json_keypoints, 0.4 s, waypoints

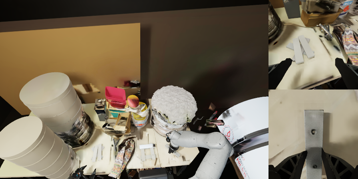R 365 -267 33, 1 -3 -100, 65 -76 3, 29. L 252 407 173, 75 -30 -59, -37 -93 0, 82. Camera -63 68 1275, 70 -4 -71, -9 -100 -3
{"right": {"points": [363.8, -262.8, 153.1, 349.1, -248.3, 32.3, 381.3, -285.4, 34.0]}, "left": {"points": [161.4, 442.6, 243.6, 233.3, 359.4, 173.4, 270.6, 454.6, 173.3]}}

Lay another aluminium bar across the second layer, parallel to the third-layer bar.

{"right": {"points": [353.3, -172.3, 196.8, 345.8, -169.6, 76.6, 363.2, -179.4, 77.0]}}
